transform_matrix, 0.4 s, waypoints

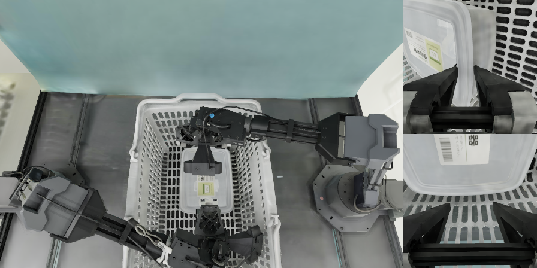R 141 -12 121, 10 -1 -99, 2 100 -1, 50. L -63 -19 114, 60 3 -80, -80 0 -60, 18. Camera -142 8 840, 40 -2 -92, 0 -100 2
right matrix: -0.995 0.024 0.101 0.141 0.023 1.000 -0.012 -0.012 -0.101 -0.009 -0.995 0.121; gripper: 0.050
left matrix: 0.017 -0.796 0.605 -0.063 -1.000 0.001 0.030 -0.019 -0.025 -0.605 -0.796 0.114; gripper: 0.018

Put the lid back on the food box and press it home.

right matrix: -0.995 0.029 0.100 0.141 0.028 1.000 -0.012 -0.011 -0.101 -0.009 -0.995 0.121
left matrix: 0.015 -0.794 0.608 -0.062 -1.000 -0.004 0.020 -0.020 -0.013 -0.608 -0.794 0.119; gripper: 0.005
